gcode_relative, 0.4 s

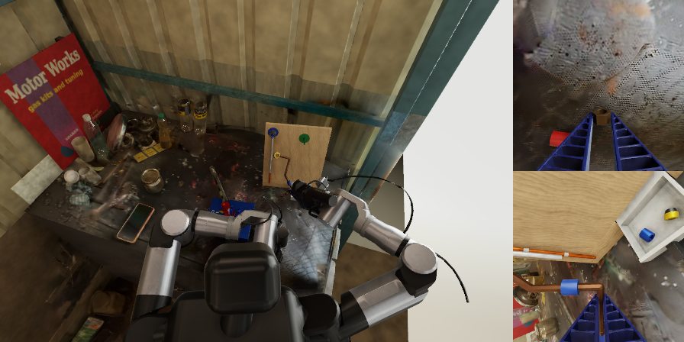R 513 -223 121, 73 31 -61, -46 -44 -77, 7. L 278 -108 16, 15 -9 -98, -50 -87 0, 22. Camera -115 -40 1040, 63 -4 -78, -6 -100 0

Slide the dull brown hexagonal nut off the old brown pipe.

T1 G91 G1 X18.7 Y-13.6 Z4.0 A6.4 B-7.1 C-13.8 S0.0
T2 G91 G1 X2.2 Y1.4 Z12.4 A-0.1 B-0.4 C0.0 S35.8
